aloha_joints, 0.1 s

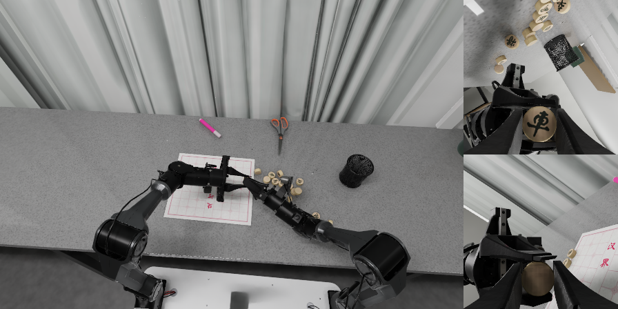R joints 39 94 -36 -20 -61 65, 306 11 139, 55 83 9, 51 -25 -82, 25. L joints -16 91 -60 -82 58 -36, 308 28 139, 14 -92 -36, 84 -9 54, 25. Camera -116 43 905, 56 3 -82, 6 -100 0
[-0.285, 1.586, -1.049, -1.424, 1.018, -0.629, 0.25, 0.676, 1.642, -0.634, -0.342, -1.056, 1.129, 0.25]

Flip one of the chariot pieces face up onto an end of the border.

[-0.283, 1.583, -1.041, -1.427, 1.019, -0.623, 0.18, 0.677, 1.642, -0.635, -0.345, -1.054, 1.130, 0.20]
